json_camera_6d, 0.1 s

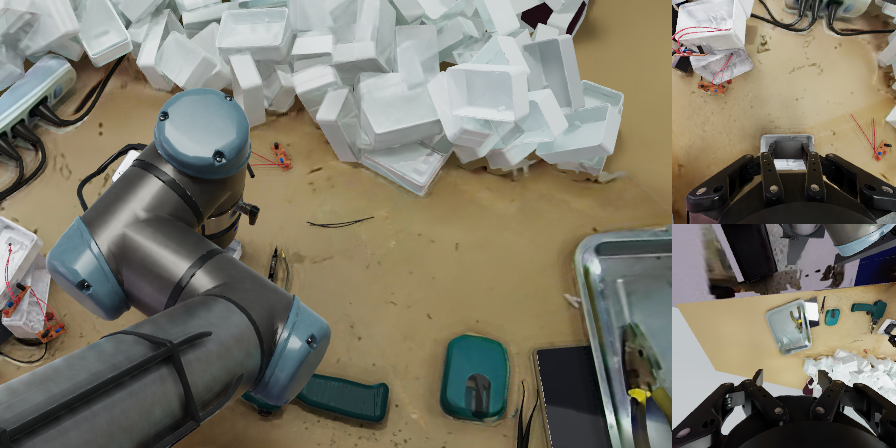R 391 59 523, 9 1 100, -98 -20 9, 88. L -153 42 945, -15 38 91, 43 -81 40, 46. Camera 897, 0 -45 -89
{"right": {"position": [0.391, 0.059, 0.523], "rotation": [-0.197, 0.980, 0.013, -0.976, -0.197, 0.093], "gripper": 0.088}, "left": {"position": [-0.153, 0.042, 0.945], "rotation": [-0.892, -0.451, 0.038, 0.426, -0.809, 0.404], "gripper": 0.046}}

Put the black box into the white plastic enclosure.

{"right": {"position": [0.391, 0.059, 0.523], "rotation": [-0.197, 0.980, 0.013, -0.976, -0.197, 0.093], "gripper": 0.088}, "left": {"position": [-0.153, 0.045, 0.950], "rotation": [-0.891, -0.452, 0.037, 0.426, -0.807, 0.409], "gripper": 0.006}}
